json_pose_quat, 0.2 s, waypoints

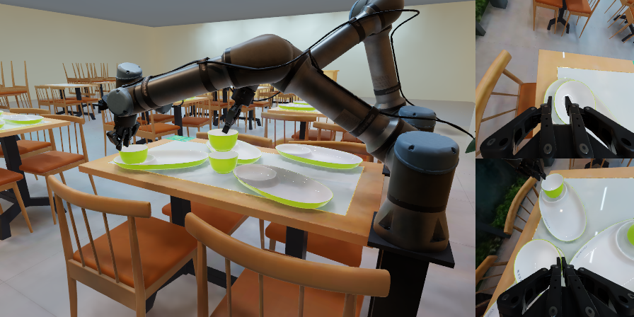R 629 34 149, 35 32 -88, 34 -92 -20, 6. L 957 248 96, 47 -17 -87, 0 -98 19, 31. Camera 66 962 382, 46 -83 -31, -88 -48 0
{"right": {"position": [0.629, 0.034, 0.149], "rotation": [0.134, -0.959, -0.148, -0.202], "gripper": 0.006}, "left": {"position": [0.957, 0.248, 0.096], "rotation": [0.094, 0.966, 0.023, 0.240], "gripper": 0.031}}

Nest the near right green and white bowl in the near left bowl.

{"right": {"position": [0.630, 0.035, 0.143], "gripper": 0.000}, "left": {"position": [0.957, 0.249, 0.094]}}
